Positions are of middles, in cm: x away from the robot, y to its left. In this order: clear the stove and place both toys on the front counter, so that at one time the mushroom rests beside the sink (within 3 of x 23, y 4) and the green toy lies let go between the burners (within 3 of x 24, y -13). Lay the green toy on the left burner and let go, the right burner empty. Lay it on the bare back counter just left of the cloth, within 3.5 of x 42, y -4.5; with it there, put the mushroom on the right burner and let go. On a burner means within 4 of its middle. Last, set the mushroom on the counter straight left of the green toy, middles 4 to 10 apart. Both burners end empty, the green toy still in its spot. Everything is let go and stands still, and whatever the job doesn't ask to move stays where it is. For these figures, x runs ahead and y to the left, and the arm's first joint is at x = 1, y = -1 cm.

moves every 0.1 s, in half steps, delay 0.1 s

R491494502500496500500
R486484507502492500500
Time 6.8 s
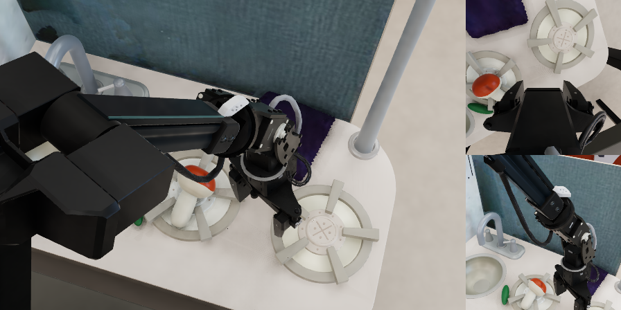C564 R510659310506599490432511573056

R471484513502478502500
R458486516502466502500
R452490517503462505494
R450494516503460505494
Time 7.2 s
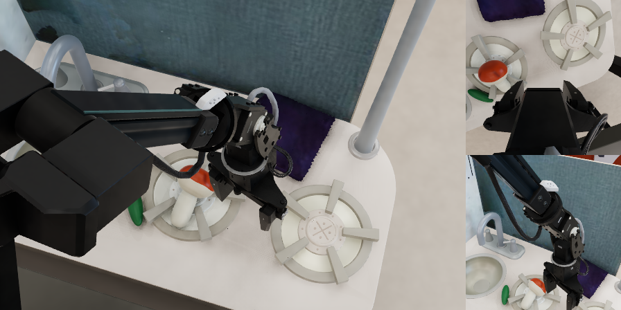C564 R504658311505599490420510559055

R452496517503462505493
R451496519505462505500
R453498521505462503495
R453500519505462503500
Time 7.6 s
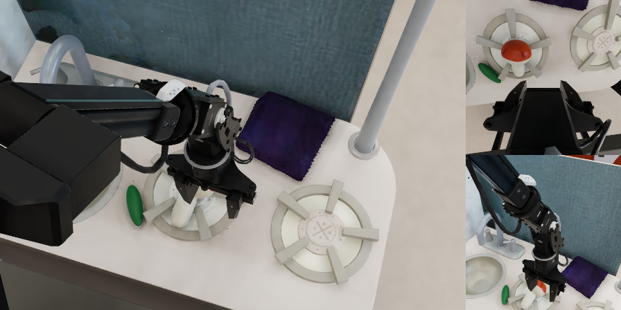C564 R494659313503599490407507535047

R453500521505460503495
R453502521505462505500
R451504521505462505500
R451506519505462505500
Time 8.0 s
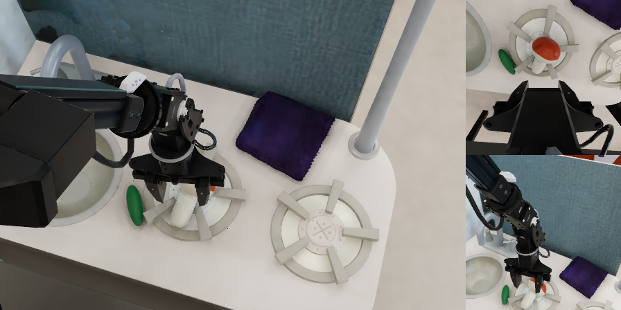C564 R485660316502600492400503508042

R452508517503462505500
R454512517503462505500
R454518515503460505500
R457522512503462505500
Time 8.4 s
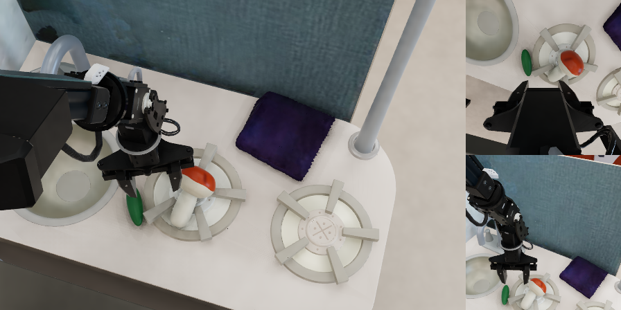C564 R477661319502600495402501480042

R470516506501478504500
R481518504499488504500
R485524505502488502500
R487526505502488502500
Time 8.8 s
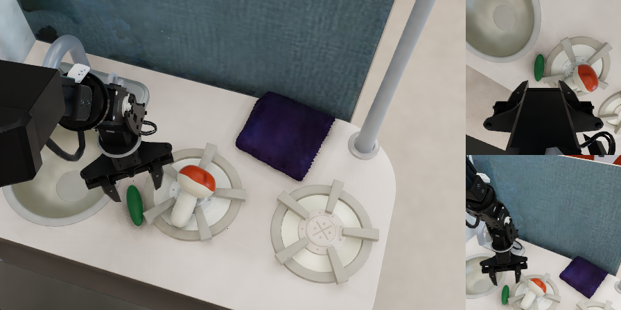C564 R472664320500600494407498464042

R489520506502490502500
R493514507
R495512507
R498514508
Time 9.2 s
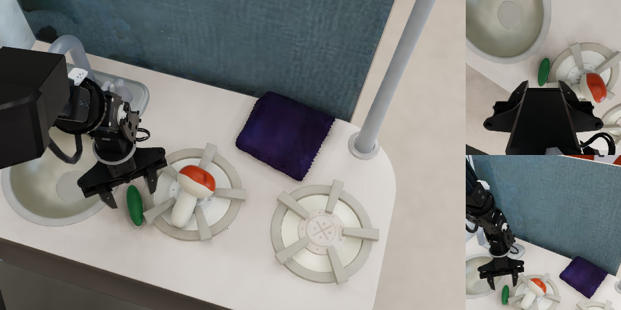C564 R470668319500600493409497458042

R499516506
R499516506
R499510506
R499504506
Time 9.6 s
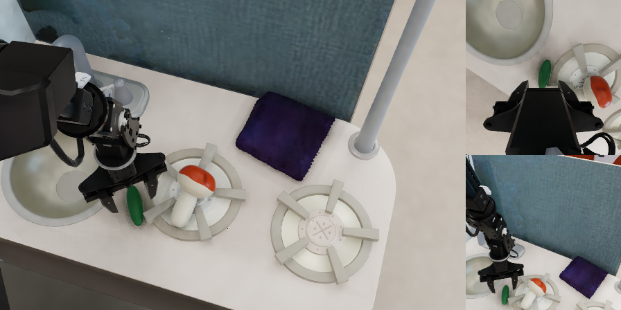C564 R469671319500600493410497457042

R500500508
R500500508
R500500508
hold
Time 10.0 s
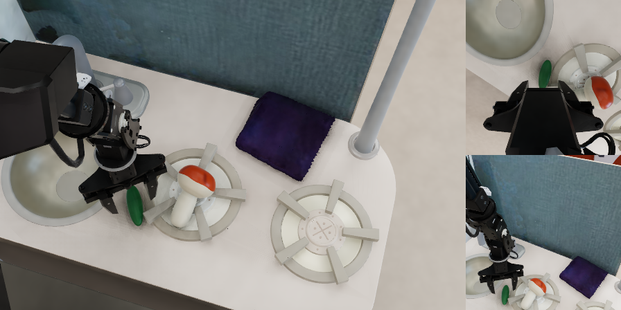C564 R469671319500600493409497458042

hold
hold
R501510506
R502520509502498500500
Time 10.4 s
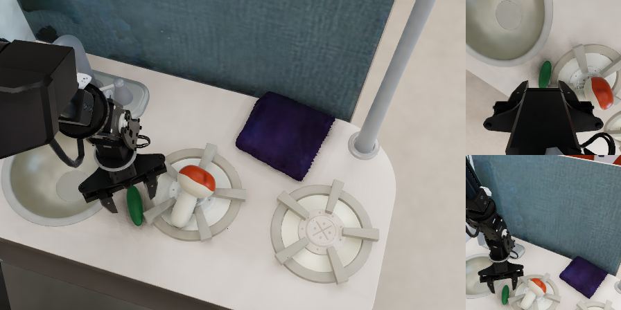C564 R469672319499600494409497458042

R502524511
R502522509
R500518508
R501516506500498500500
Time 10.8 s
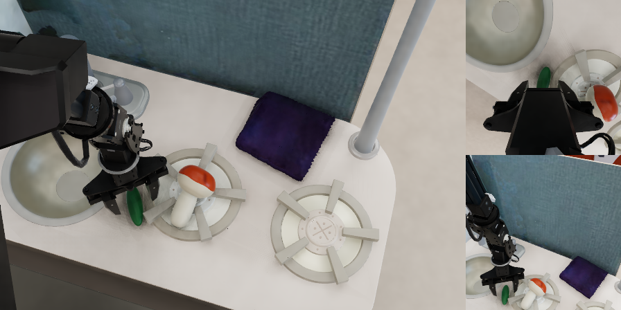C564 R469676320499600494410497457042

R503510507
R501510506
R501512504
R502512502
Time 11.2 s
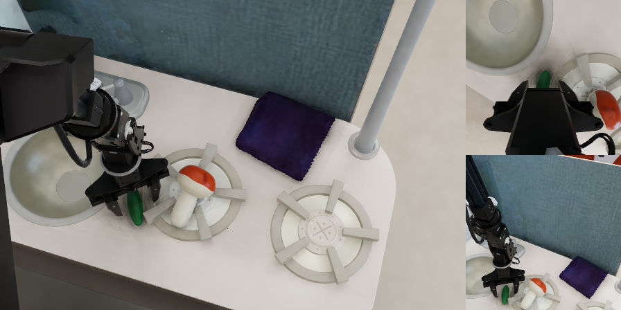C564 R469678321499600494410496457042

R502508502500500500460
R501502504500500500460
R501500504502500500473
R504500503502498500482
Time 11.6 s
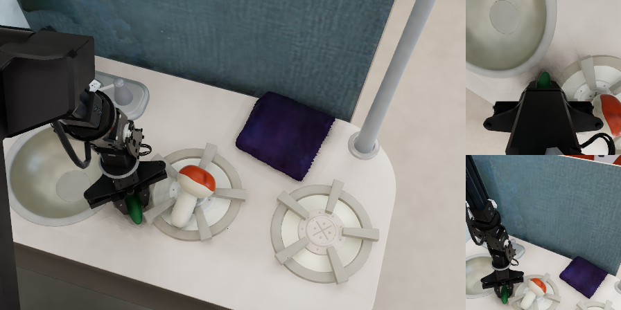C564 R468680321499600493410496456020

R502500502500500500482
R502500502500500500482
hold
hold
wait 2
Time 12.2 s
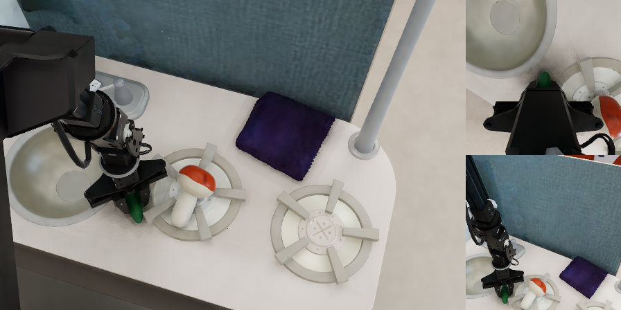C564 R469680321499600494411496455020

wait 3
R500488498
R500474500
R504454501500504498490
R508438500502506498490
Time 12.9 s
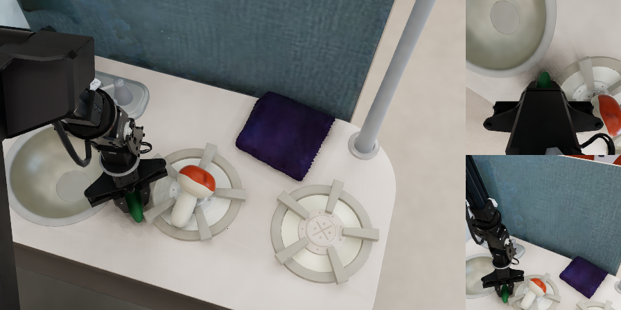C564 R469678321499600493411496455019

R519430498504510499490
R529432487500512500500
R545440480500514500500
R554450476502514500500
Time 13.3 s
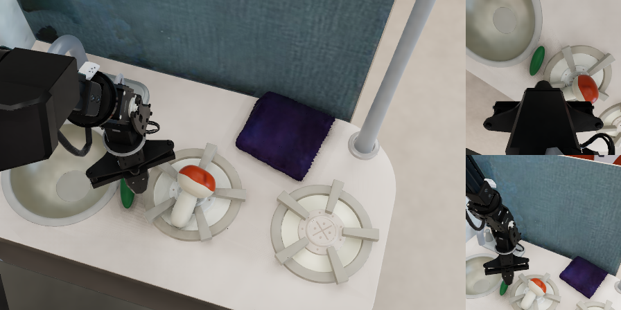C564 R473666322499600495408497461000

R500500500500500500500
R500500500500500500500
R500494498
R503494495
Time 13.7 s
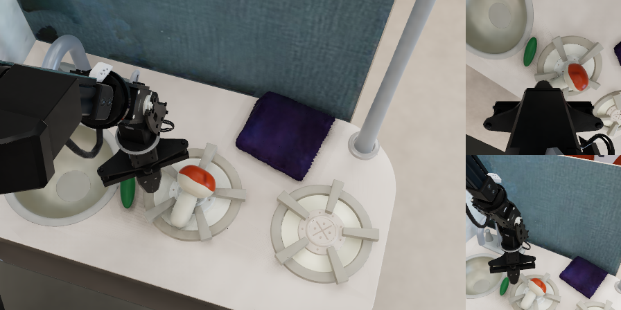C564 R477663320498600495407496463000

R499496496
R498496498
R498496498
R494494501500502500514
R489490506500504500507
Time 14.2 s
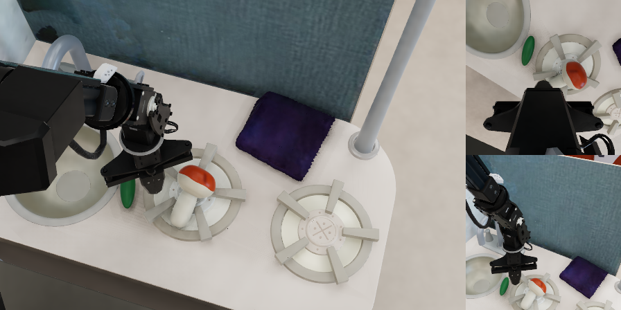C564 R477663320498600495407497463002

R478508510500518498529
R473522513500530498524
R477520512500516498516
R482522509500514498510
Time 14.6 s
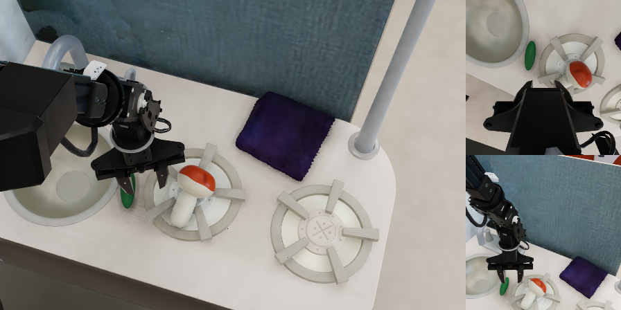C564 R474663321498600494403497476031

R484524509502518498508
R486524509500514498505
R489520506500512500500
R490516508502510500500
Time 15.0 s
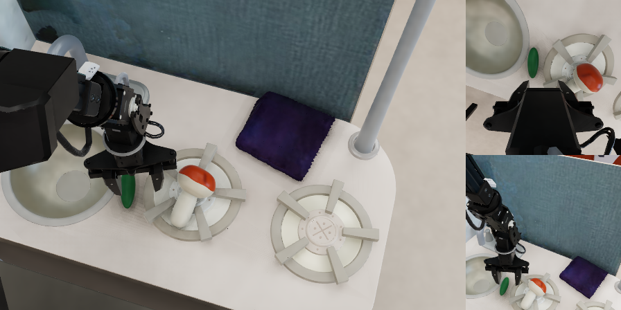C564 R472667322499600495401498487040

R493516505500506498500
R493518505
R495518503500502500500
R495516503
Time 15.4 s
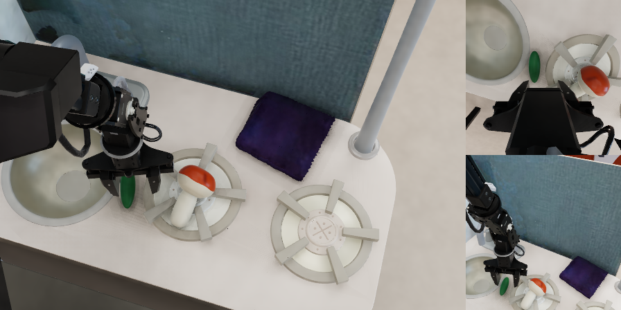C564 R471670322499600495400498491040

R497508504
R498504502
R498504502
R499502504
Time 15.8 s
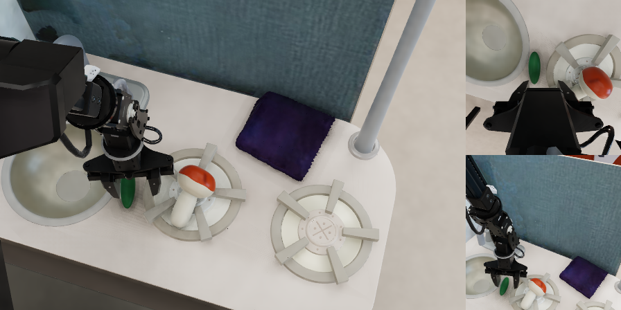C564 R471671322499600494400498491040

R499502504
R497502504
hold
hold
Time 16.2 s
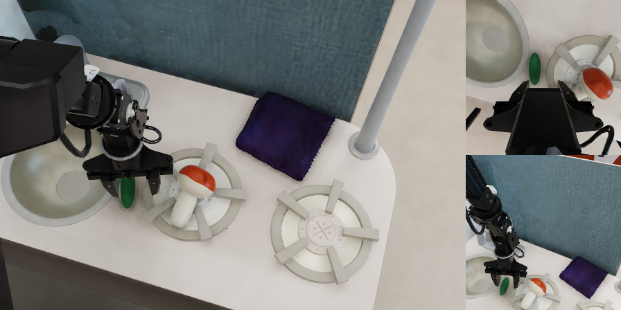C564 R470671323499600495400498491040

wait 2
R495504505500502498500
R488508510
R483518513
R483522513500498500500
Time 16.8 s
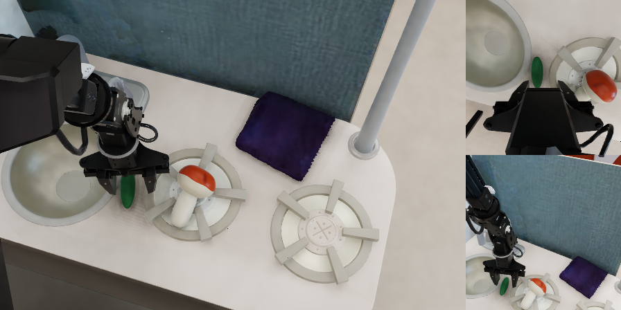C564 R469672324499600495400499494040

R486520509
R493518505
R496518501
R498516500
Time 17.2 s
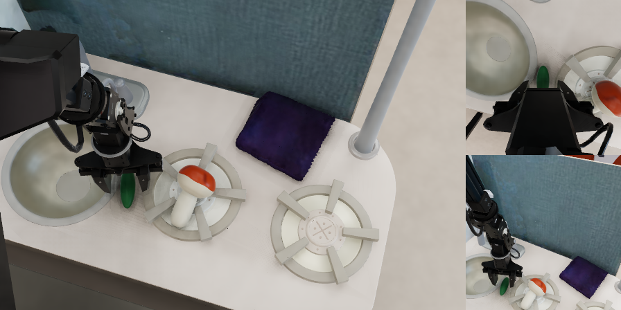C564 R467676326499600496400499493040

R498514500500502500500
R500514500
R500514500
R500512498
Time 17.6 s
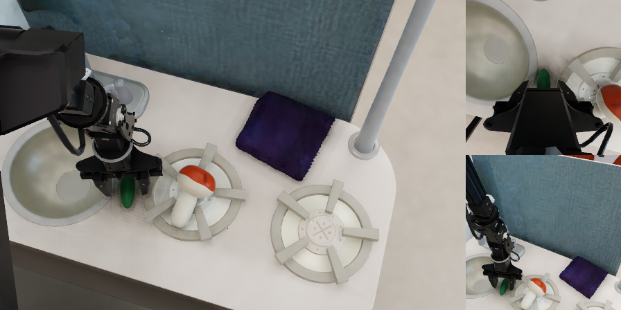C564 R466679326499600496400499494040

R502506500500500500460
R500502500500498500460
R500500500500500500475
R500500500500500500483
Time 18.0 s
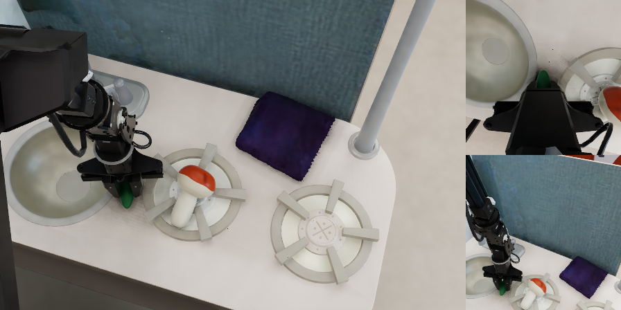C564 R466680326499600496400499494019

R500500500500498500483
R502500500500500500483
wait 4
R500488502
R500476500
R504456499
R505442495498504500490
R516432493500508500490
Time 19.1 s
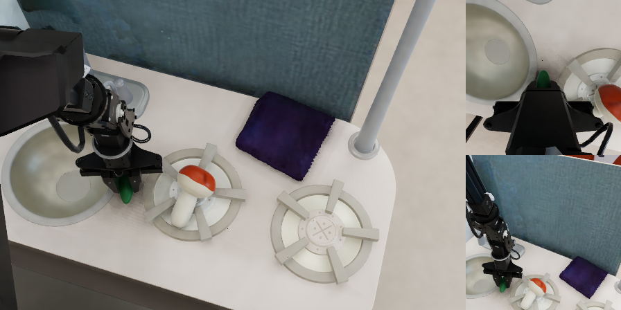C564 R466676327499600496400499494019

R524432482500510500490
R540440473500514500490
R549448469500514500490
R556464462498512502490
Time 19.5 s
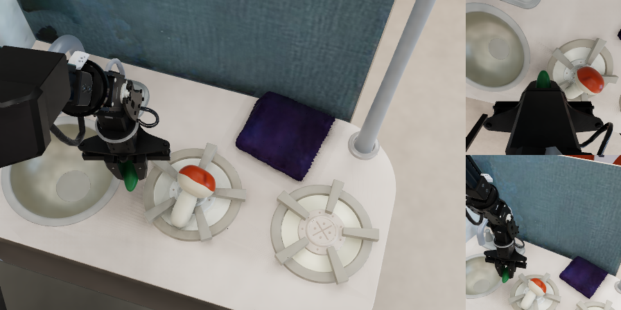C564 R471665325499600497400499501019

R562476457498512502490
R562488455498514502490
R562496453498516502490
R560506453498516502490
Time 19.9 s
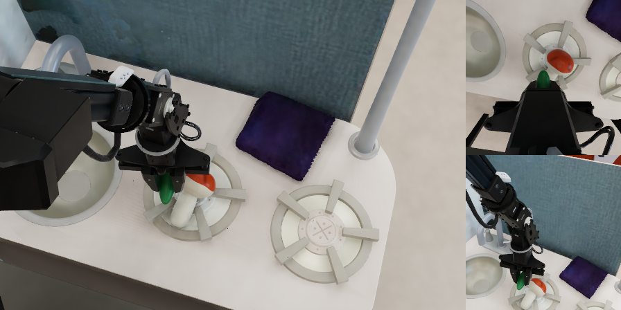C564 R483661319499600497400499507019

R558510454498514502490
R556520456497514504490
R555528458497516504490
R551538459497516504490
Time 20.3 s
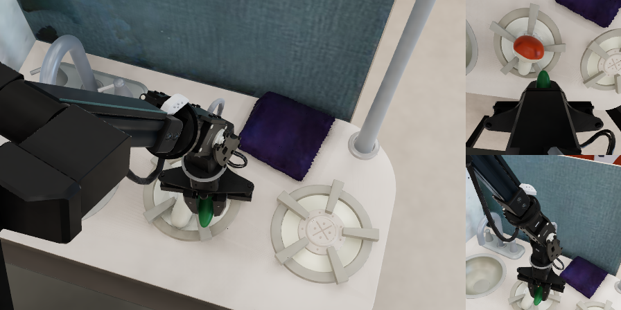C564 R495663312499600497401499515019

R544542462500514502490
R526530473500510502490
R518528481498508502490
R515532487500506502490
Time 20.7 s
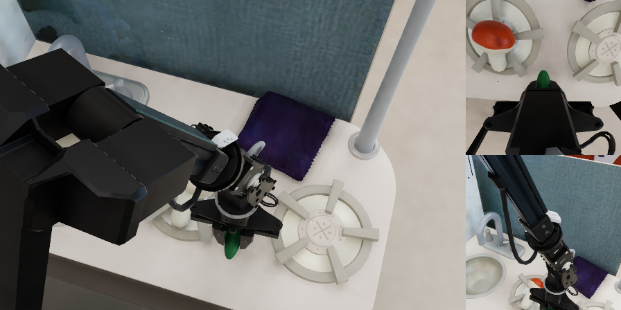C564 R501670306497600496402498522019

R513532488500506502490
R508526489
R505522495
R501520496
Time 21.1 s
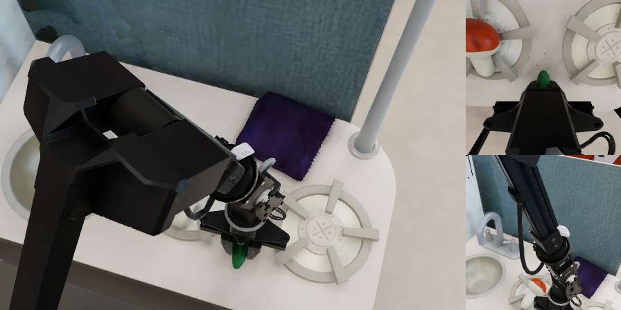C564 R503675304497600496403498525019

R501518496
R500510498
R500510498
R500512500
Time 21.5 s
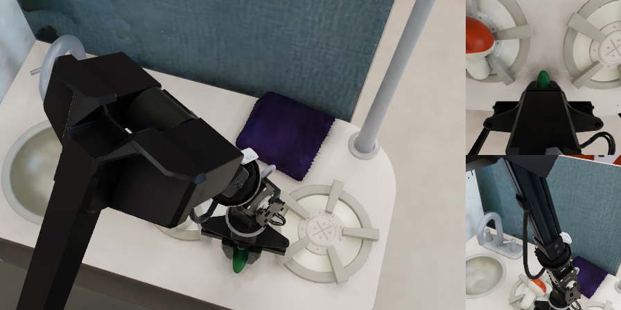C564 R504678304497600496403498525019

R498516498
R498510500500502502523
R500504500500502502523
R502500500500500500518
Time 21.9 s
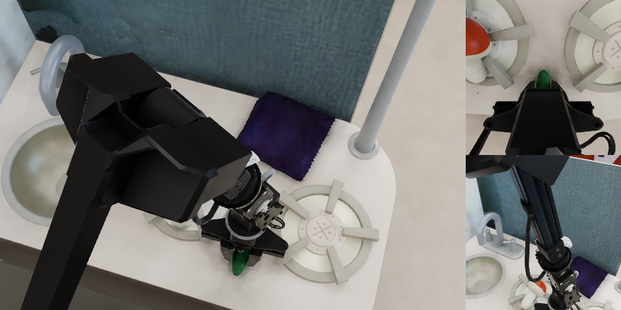C564 R503680304496600496403498525030

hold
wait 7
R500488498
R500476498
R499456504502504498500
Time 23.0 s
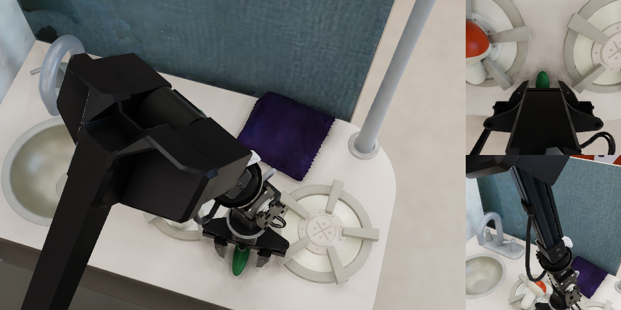C564 R504680304496600496403497526040

R498440508503510496500
R491430516505518495510
R481430523507522495510
R469444535507520495512
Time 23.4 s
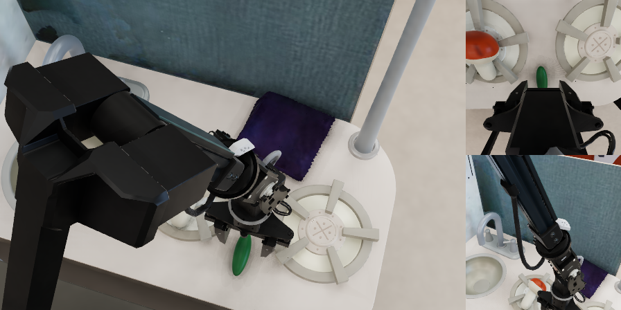C564 R504669306498600498406499535047

R463462542507520495507
R465476534505512497500
R469488524504508499500
R473494521502510498500
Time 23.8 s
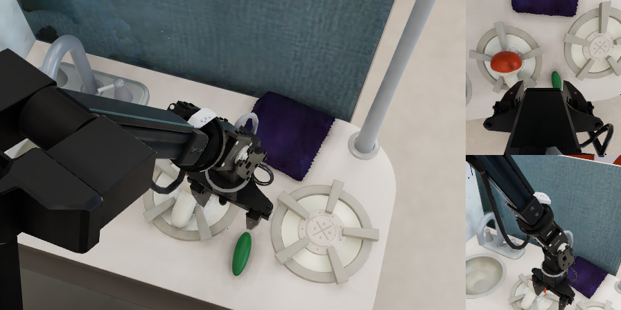C564 R499663313502600503411500546056

R474496519502508498500
R478496518503506496500
R483498515502506498500
R490498510
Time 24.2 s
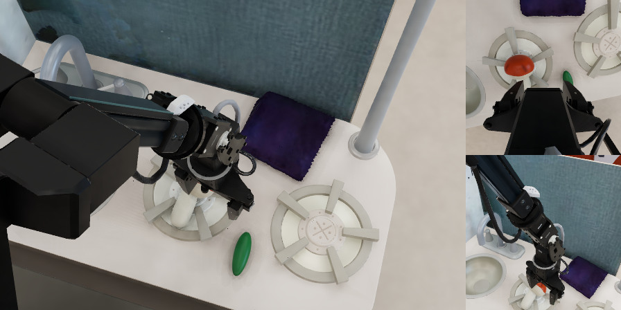C564 R495663316502600503415500553056

R492498509
R491500513503504496500
R489500514503504496500
R487502514502502498500
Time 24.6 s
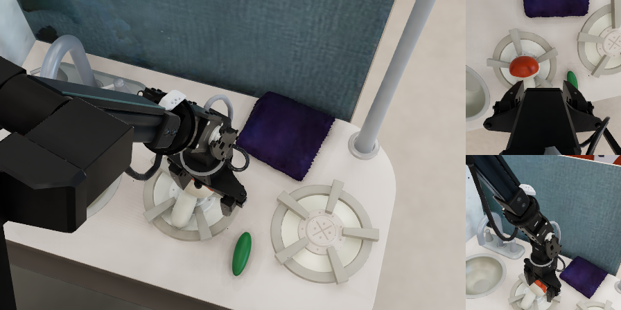C564 R493663317502600504416500555056

R490500508
R497498505
hold
hold
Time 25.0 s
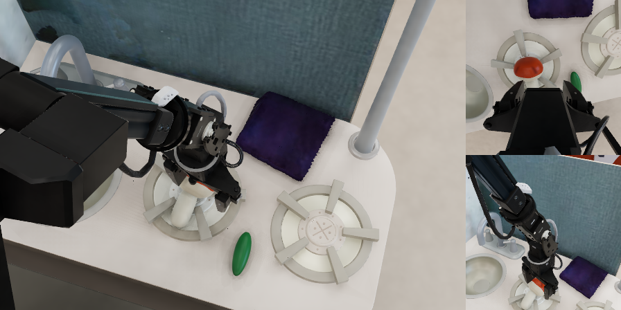C564 R492663318503600504416500555056

hold
R497500504
hold
hold
hold
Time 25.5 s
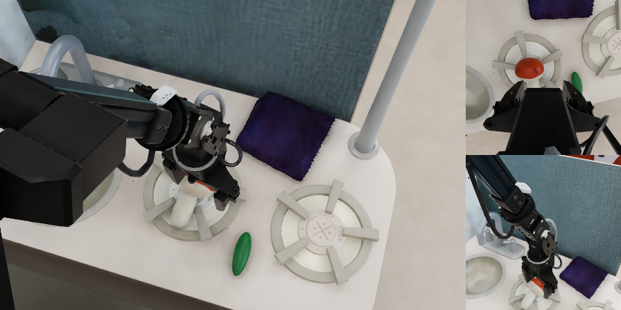C564 R492663319503600505417500555056

hold
R494502509
R490504518500498498500
R486518528500494498500
R486528528500492500500
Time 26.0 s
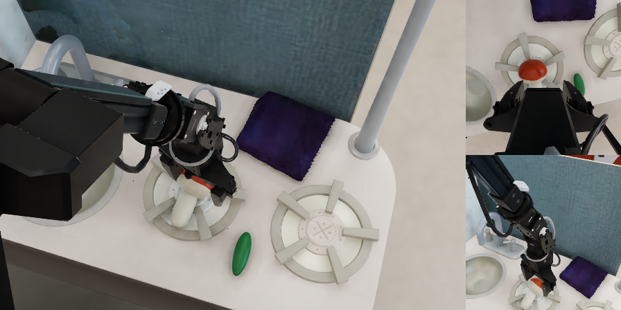C564 R491663321504600505416500555056

R487528522500494502500
R493526513
R498524510
R499522504498498500500
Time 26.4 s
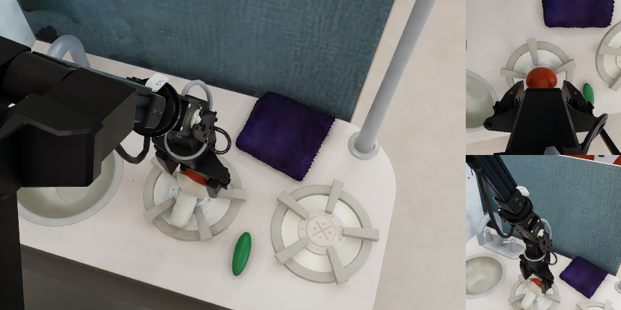C564 R489668324504600505414500552056

R499520504
R499514504
R500514502
R501514504
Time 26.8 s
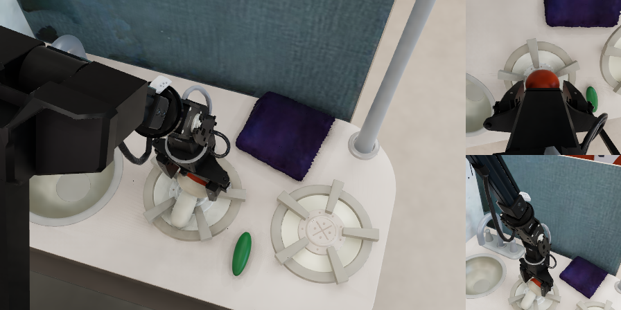C564 R489671325504600505414501551056

R502516502
R502512500500500500460
R502506502500500500460
R500502502500500500460
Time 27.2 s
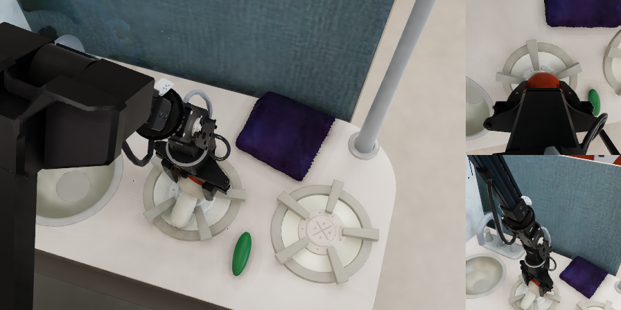C564 R489673325504600505414501551043

R500502500500500500460
R502502500500500500460
R500502502500500500460
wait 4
R500490500
R498480500
R487468493498496502490
R472460486495494503490
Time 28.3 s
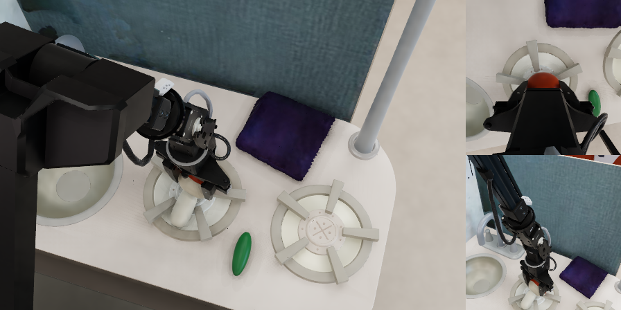C564 R489672325504600505414501551041

R454462485493488503490
R438476475489482504490
R430488474489482504490
R430496474487480504490
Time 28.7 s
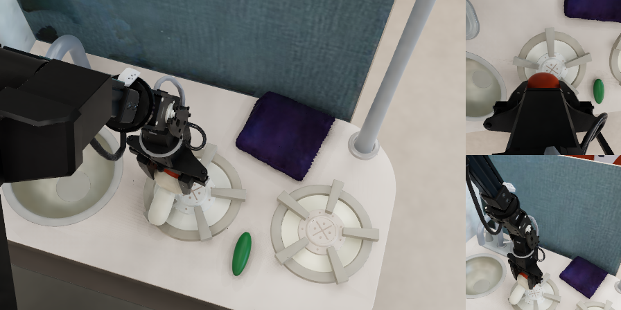C564 R481667324502600502410501544041

R432504472487480504490
R438510475489482504490
R459508480491488502490
R469512484491490502490
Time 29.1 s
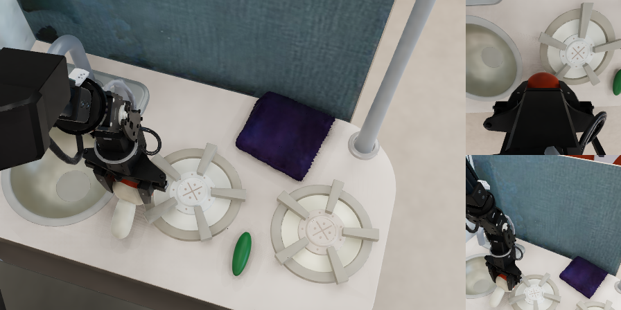C564 R469668320501600496405502532041

R471518482491492502490
R471520480491492502490
R481522482493496503490
R491520486
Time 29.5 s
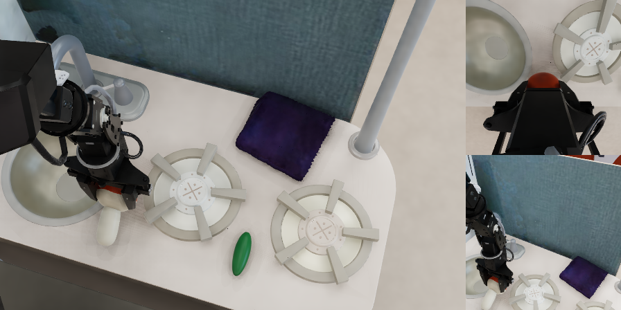C564 R465670319501600493403502526041

R495518485
R495516487
R494512489
R498512489
